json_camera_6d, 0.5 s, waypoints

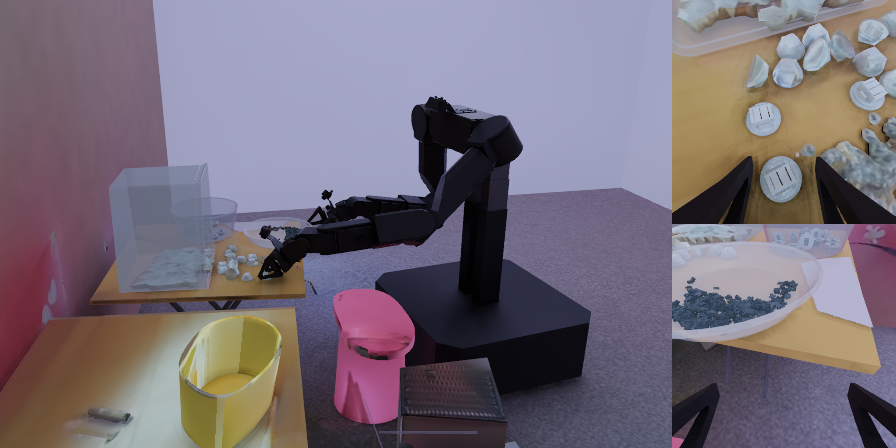R -80 12 2219, -88 45 -15, -32 -32 89, 99. L -207 140 1815, -73 56 40, 25 -33 91, 49. Camera 772, 0 -94 -34
{"right": {"position": [-0.080, 0.012, 2.219], "rotation": [-0.351, -0.834, -0.425, -0.318, -0.320, 0.892], "gripper": 0.099}, "left": {"position": [-0.207, 0.140, 1.815], "rotation": [-0.642, -0.760, -0.099, 0.248, -0.328, 0.912], "gripper": 0.049}}

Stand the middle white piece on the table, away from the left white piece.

{"right": {"position": [-0.080, 0.012, 2.219], "rotation": [-0.351, -0.834, -0.425, -0.318, -0.320, 0.892], "gripper": 0.099}, "left": {"position": [-0.205, 0.145, 1.816], "rotation": [-0.641, -0.761, -0.098, 0.250, -0.328, 0.911], "gripper": 0.036}}
